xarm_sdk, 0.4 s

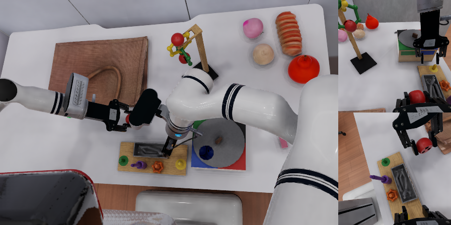R 233 -34 92, -17 33 -93, 91 -30 -28, 36. L 306 86 113, -2 -67 -74, -100 1 1, 33. Camera 134 -204 831, 25 23 -94, 5 -97 -22
right.set_servo_cartesian([233.5, -34.0, 91.7, -163.3, -14.5, 67.3])
right.set_gripper_position(574)
left.set_servo_cartesian([306.3, 85.9, 113.3, 178.8, -42.3, -89.9])
left.set_gripper_position(527)

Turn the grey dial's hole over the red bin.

right.set_servo_cartesian([239.9, -80.7, 103.5, -168.4, -9.2, 60.9])
right.set_gripper_position(596)
left.set_servo_cartesian([310.9, 87.3, 121.0, 179.5, -42.2, -90.1])
left.set_gripper_position(0)
